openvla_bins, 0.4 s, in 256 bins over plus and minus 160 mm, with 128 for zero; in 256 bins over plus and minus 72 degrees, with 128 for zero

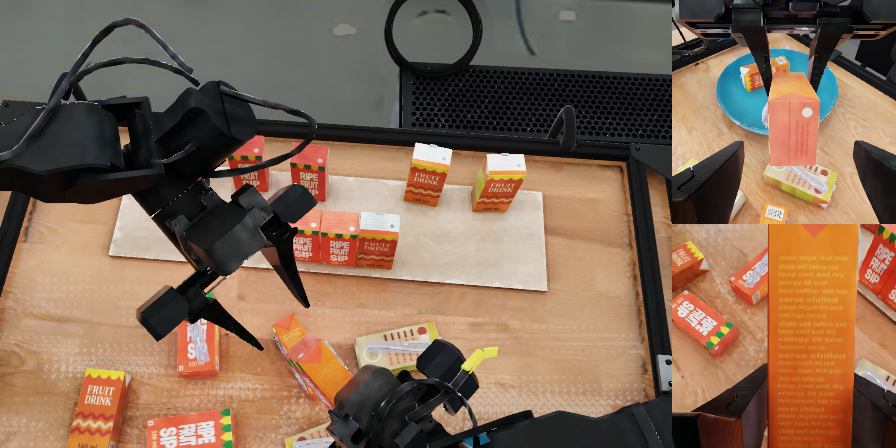R 13 176 641, -51 -14 85, 70 -64 31, 29. L -55 88 618, 61 77 19, -71 63 -32, 54. Camera 848, 1 -42 -91

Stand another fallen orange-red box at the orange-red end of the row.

128 128 128 128 128 128 44 144 146 135 127 128 127 175
